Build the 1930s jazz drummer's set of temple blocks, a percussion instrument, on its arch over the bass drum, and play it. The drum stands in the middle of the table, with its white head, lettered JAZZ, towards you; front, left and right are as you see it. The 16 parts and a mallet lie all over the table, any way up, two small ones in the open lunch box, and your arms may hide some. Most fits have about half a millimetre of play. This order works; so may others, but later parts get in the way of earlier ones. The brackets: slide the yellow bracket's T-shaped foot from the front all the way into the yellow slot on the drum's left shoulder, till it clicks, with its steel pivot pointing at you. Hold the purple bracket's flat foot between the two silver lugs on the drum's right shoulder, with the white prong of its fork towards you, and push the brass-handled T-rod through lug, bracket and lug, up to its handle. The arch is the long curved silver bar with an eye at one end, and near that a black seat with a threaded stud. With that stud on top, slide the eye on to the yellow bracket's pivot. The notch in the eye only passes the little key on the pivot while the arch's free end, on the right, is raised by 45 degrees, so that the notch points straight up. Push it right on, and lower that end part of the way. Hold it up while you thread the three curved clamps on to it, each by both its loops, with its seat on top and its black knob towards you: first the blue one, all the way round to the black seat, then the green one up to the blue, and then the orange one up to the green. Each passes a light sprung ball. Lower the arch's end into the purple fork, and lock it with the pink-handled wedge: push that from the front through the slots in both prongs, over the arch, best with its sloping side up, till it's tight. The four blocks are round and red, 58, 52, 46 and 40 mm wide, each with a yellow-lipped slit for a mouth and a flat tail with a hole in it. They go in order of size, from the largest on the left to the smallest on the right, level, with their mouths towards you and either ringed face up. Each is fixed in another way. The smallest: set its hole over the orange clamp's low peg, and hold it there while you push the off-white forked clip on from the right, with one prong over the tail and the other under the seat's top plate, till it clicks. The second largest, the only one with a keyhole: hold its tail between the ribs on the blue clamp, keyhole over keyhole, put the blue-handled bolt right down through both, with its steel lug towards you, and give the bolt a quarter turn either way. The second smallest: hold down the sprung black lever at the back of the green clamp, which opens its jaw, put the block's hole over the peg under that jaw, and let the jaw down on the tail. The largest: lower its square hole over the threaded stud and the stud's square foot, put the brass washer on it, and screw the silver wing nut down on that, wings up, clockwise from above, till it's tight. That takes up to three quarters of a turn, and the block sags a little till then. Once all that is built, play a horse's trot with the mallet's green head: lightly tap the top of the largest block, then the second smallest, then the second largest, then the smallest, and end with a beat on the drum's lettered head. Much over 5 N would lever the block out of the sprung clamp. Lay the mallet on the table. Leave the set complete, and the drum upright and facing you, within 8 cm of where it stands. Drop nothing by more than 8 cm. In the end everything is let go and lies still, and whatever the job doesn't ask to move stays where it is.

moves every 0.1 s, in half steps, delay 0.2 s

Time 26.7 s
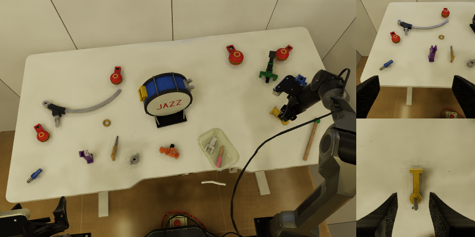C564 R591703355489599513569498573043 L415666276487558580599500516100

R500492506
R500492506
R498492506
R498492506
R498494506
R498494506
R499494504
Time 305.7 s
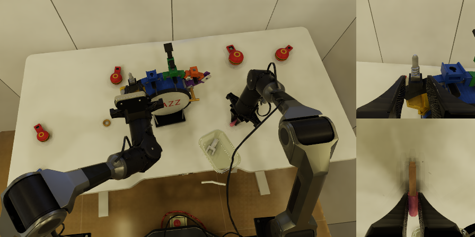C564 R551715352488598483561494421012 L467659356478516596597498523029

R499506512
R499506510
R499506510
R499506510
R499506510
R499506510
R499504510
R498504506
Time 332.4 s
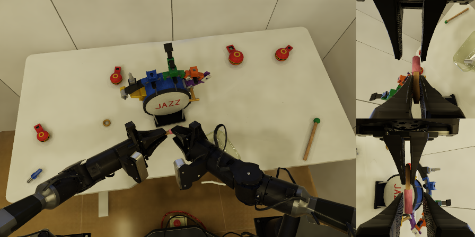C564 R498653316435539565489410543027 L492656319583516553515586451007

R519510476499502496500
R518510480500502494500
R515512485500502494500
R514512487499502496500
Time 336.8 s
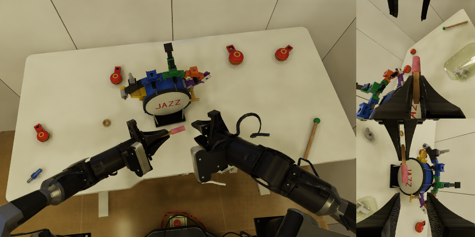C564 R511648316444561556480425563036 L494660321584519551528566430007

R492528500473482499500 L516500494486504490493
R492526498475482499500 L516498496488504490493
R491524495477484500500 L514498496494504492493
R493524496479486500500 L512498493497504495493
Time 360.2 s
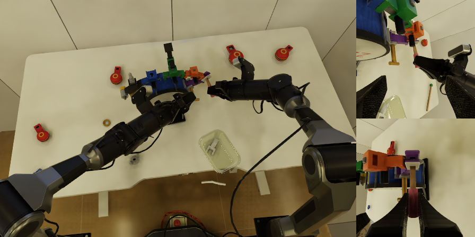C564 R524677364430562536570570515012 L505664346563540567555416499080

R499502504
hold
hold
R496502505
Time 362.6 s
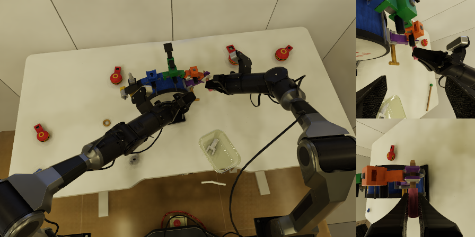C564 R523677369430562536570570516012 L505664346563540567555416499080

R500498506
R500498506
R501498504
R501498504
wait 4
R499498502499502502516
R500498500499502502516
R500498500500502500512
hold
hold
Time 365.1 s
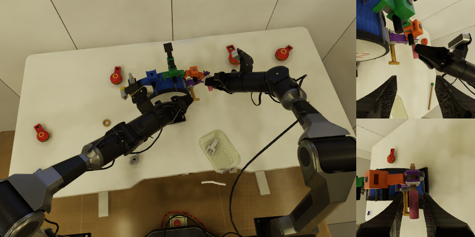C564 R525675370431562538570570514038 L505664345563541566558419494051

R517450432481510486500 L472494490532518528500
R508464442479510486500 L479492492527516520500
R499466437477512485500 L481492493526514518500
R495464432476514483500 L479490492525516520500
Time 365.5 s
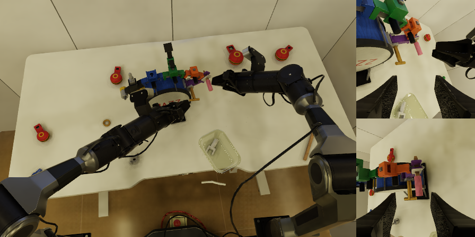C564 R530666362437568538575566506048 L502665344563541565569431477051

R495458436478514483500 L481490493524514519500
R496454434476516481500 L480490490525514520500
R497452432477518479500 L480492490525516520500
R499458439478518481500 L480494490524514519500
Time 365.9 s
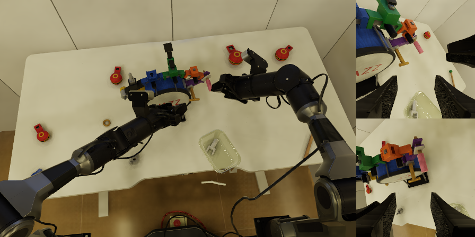C564 R529661352446578532580559492048 L500665343564541565573442464051

R502490442480520475500 L480492490527516522500
R502520444480520469500 L477492487530518525500
R502552457482520468500 L477492487531518523500
R507574469486520469500 L481494488527518522500
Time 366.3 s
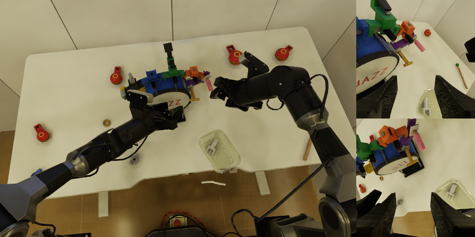C564 R528657342460587528586546477048 L497664341565541565576457451051

R509588477487518471500 L482494491524516519500
R507566490493512479500 L486494492519512514500
R506570493493512479500 L486494492517510513500
R503580490492512477500 L484494491518512516500
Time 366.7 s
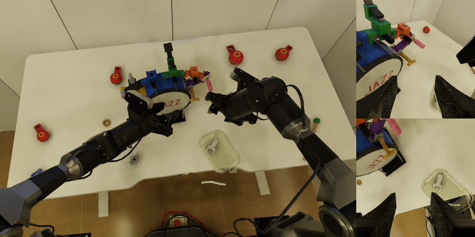C564 R528668337476594524589531467048 L495664340566540564575473439051

R504594487491514474500 L482494491520514516500
R505574491492512479500 L484494491517510513500
R505574491492512477500 L484496489517510513500
R503580488493512475500 L484496489518512516500
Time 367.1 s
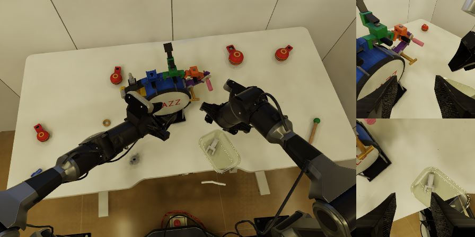C564 R529680335489597521590519460048 L493663339566540563573485433051

R504588487493512475500 L484496489520512516500
R505574489493510479500 L486496492517510513500
R507562492495510482500 L484496491519512514500
R507554492494508484500 L482496491518512516500
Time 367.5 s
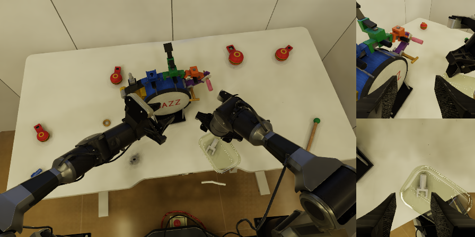C564 R529692332502598517588507454048 L492663338567540563569498428051

R507550492494508484500 L482496489518512516500
R506540493496504486500 L486496490515510513500
R506528495496502491500 L482496489520514516500
R505518497498500493500 L481496486523516521500
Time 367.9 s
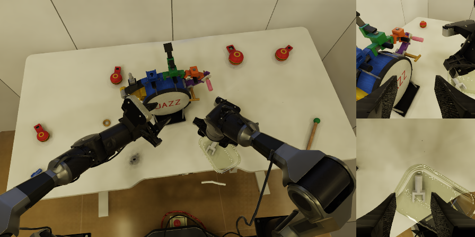C564 R529698331509598515587500450048 L489663338567541563565510424051

R507512498 L483496487520514518500
R507510498 L483498487520514518500
R507510498 L483498487520514518500
R507510498 L483498487522514519500
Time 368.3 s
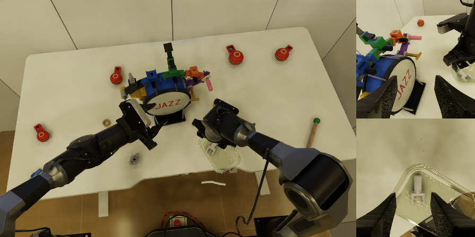C564 R529699331510598515587499450048 L487662336567541562557525422051

R507510498 L482498489520512516500
R505510497 L484500489518512516500
R503508497 L488500490512508510500
R502504499 L492500491505506506500
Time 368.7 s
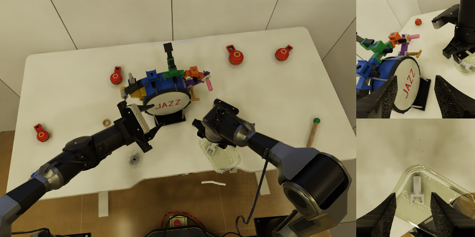C564 R529700331511598515587497450048 L486662335568541561547539421051

L493500494
L495498494
L495496494
L497496497
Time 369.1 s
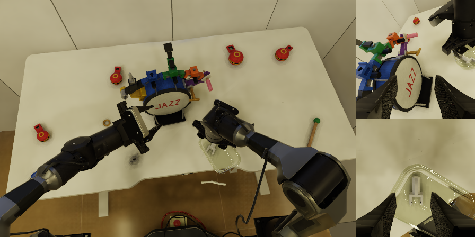C564 R529700331512598514587497450048 L485662335568542560544543421051

L495494496
L495494496
L497496497
L497496497
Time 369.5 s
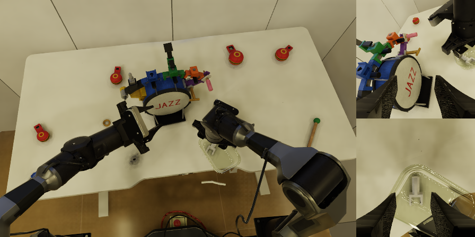C564 R530700331512598514587497450048 L485662334568542560544543421051

L494496498
L494494498
L497496497
L497496497
L494496498
L494496498
L497496497
L497496497
L494496498
L494496498
L496496499
L497496497
L497496497
L494496498
L494496498
R501510498500500500475 L494496498
R501522498500500500475 L497496497
R503540497502500501487 L497496497
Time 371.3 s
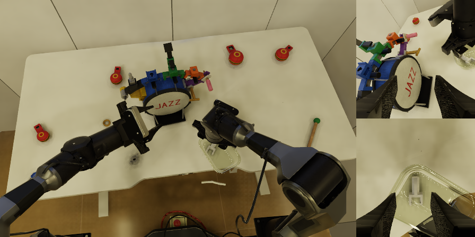C564 R530701331512598514587497450036 L485662334568542560544543421051

R503548497 L494496498
R502536499 L494496498
R499530502 L494496498
R501526504 L497496497
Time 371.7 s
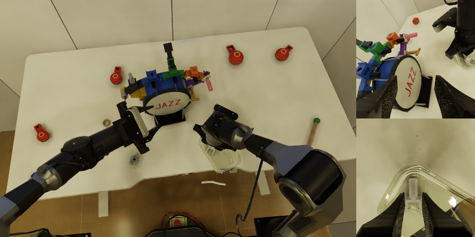C564 R531708330512598514587496451023 L485662334568542560544543421051

R501522504 L497496497
R501520504 L497496497
R501516504 L494496498
R501516504 L494496498
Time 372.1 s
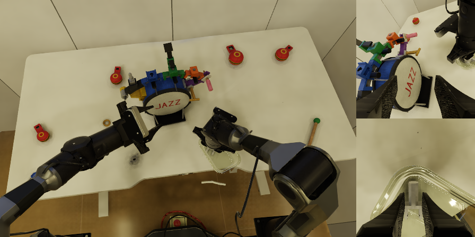C564 R530712330512598515587497451023 L485662334568542560544543421051

R503516505 L497496497
R505516506 L497498497
R505518506 L497498497
R503512505 L497498497
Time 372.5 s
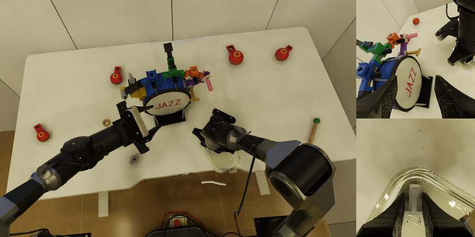C564 R530714331512598515587497452023 L485662334568542560544543421051

R503512503 L497498497
R504512501 L497498497
R504512501498504501477 L497498497
R504512501498504501477 L497498497
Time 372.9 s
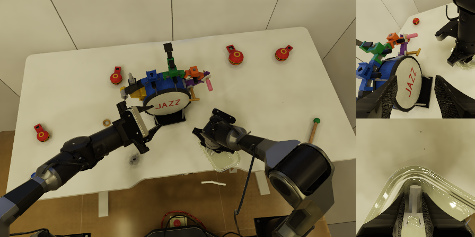C564 R530714331512598516588497452023 L485662334568542560544543421051

R502512501498502501488
R502512499498502501488
R502512499498502501488
R502512499
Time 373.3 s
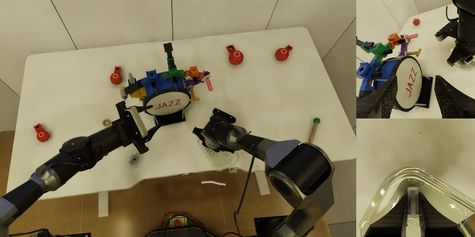C564 R530714331512598516587498452013 L485662334568541560544542421051

R502512499
R502512499
R502512499
R502512499
R502512499
R502512499
R502512499
R502502499 L486494483505506497500
R502494499 L472488469511512497500
R504474499 L458478452518522495500
R504454499 L452472442522528496500
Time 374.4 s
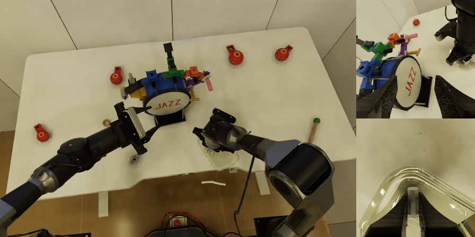C564 R530714332511598516587498452013 L482661332570539560544542421051

R502448501 L462476450520526495500
R495428503501504504490 L489476480522530496500
R490414505502506507490 L507474510524534495500
R493426504502506507490 L513478518520526495500
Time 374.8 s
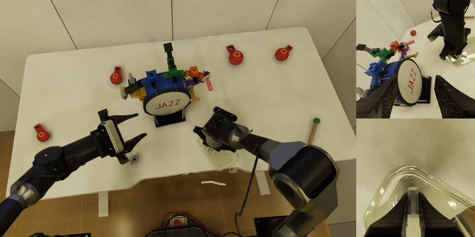C564 R531709331512598515587497451013 L475656325579530553535550421051

R480424505504510516490 L514482523516520496500
R469420506504512522490 L515486527511516497500
R464420508504514524490 L513490527509514498500
R462416510505516526490 L508494521506508500500
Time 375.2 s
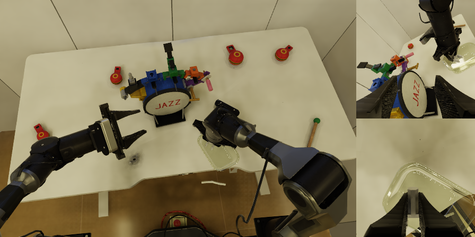C564 R528699332507599516585503448013 L478653328587523544525557421051

R460412509506518529490 L505498512
R460416507506518529490 L502500509
R458412509506520529490 L502500509
R456410508506520531490 L502500509
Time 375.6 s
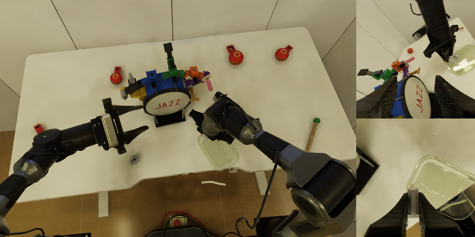C564 R521687334495598519580515442013 L479652329588522542523558422051

R457414506506518529490 L502500509
R457410504506518531490 L502502509
R455408504506518531490 L502502509
R455412504506516531490 L500500506
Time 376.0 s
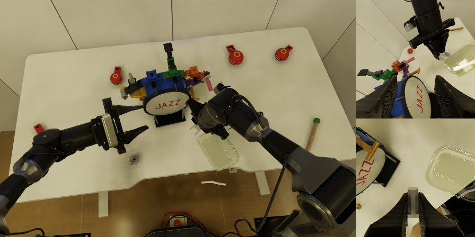C564 R515676336484596522570527434013 L479652329588522542522558422051

R455410504506516531490 L500500506
R454406501505518533490 L501500504
R456410500506516531490 L501500504
R452422501507518535490 L501500504
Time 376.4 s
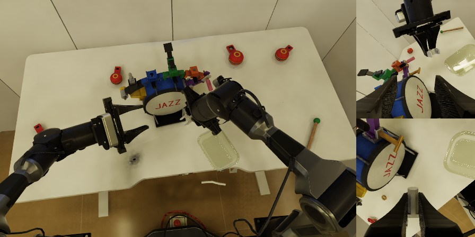C564 R508665338473592527558539429013 L479652330588522542522558422051

R449434502505520539490 L501500504
R460450501506514531490 L501500504
R464470502506512531490 L501500504
R469488499504510528490 L501500504
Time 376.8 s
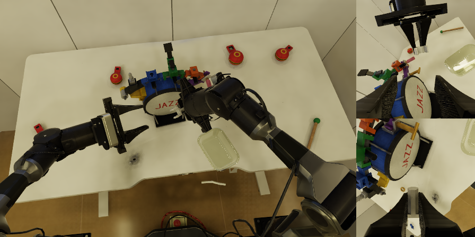C564 R501658339462587533544548424013 L479652330588522542522559422051

R471500500503510526490
R473502499502508523490
R480496498503506520490
R484492499503506520490
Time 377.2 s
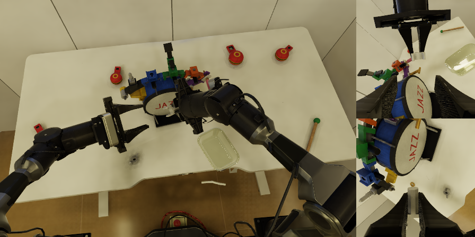C564 R497660339455582536534552422013 L479652330588522542522559422051

R484490497503506518490
R484490497503504518490
R484490497503504518490
R486486498504504516490
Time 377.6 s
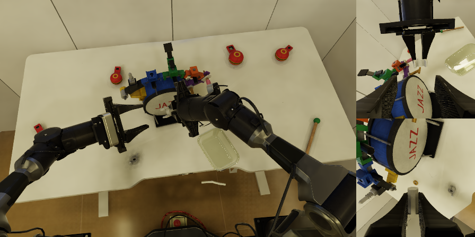C564 R495663339451579537529555421013 L479652330588522542522559422051

R490482499503502511490
R492478498504502509490
R495478496502500507490
R497478497502500507490
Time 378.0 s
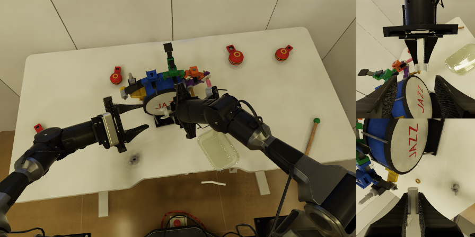C564 R494664340449577538526556421013 L479652330588522542522559422051

R497478497502500507490
R497478497503500505490
R497478497505500506490
R496478499505500506490
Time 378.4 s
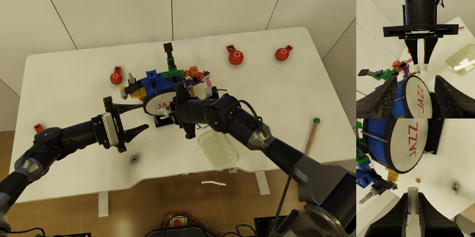C564 R494664339449577538525555421013 L479652330588522542522559422051

R496478499503500505490
R496478499503500505490
R499478498503500505490
R498478499503500505490
R498478499503500505490
R497478497503500505490
R497478497503500505490
R498478499503500505490
R498478499503500505490
R498478499503500505490
R497478497505500506490
R497478497503500505490
R498480499
R498484499
R498484499
R496484499
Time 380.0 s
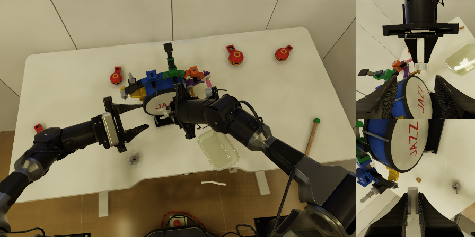C564 R494663339448577538525556421013 L479652330588522542522559422051

R496484499
R498484499 L508504502501500498506
R498482499 L517510505499500498506
R498484499 L533518509
R498484499 L541522510497500497500
R498484499 L533516508
R498484499 L529510508
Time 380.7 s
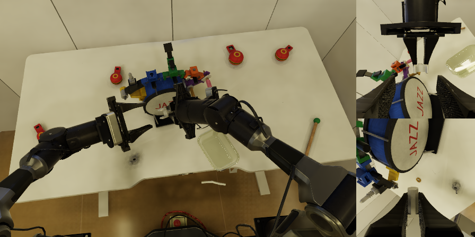C564 R494663339448577538525556421013 L483655332588521542523558422056

R498484499 L529506508
R498484499 L525506507
R498488499 L521506506
R498490501 L519504506
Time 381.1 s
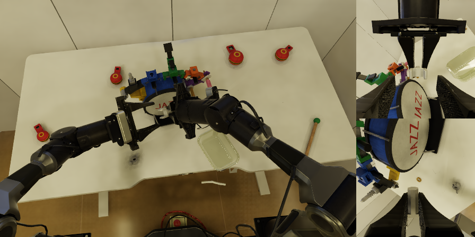C564 R494662339448576538524556421013 L487656333588521542524557422056

R498492501 L519504506
R498494501 L520504504
R498494499 L520504504
R498494499 L520504504
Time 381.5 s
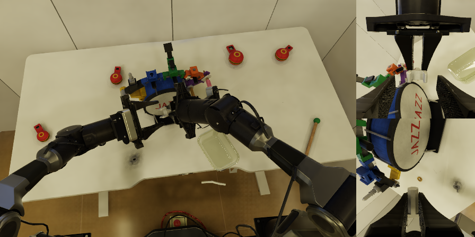C564 R494662339448576539524557421013 L490657335588521542524557422056

R498494501 L514502502
R498494501 L508500500
R498494499 L505500497500502500460
R498494499 L505500497500502500460
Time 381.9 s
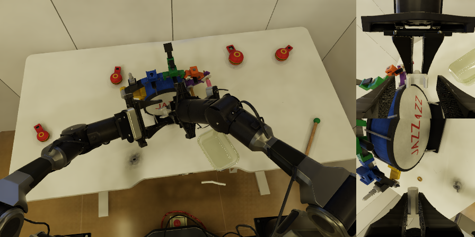C564 R494662339448576539524557421013 L491657336588521542524557422056

R498496499 L506500495500502500460
R498496499 L503500497500502500475
R498496499 L503500497500502500475
R498496499 L503500497500500500475
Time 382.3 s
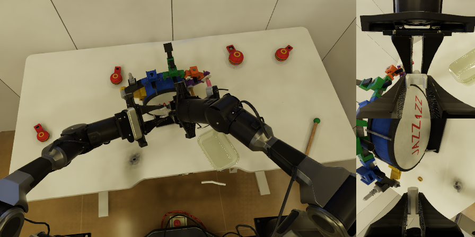C564 R494662339448576539524557421013 L492657336588521542524557422026

R498496499 L503500497
R498496499 L503500497
R498496499 L503500497
R498496499 L503500497
L503500497
L503500497
L503500497
L503502497
L503500497
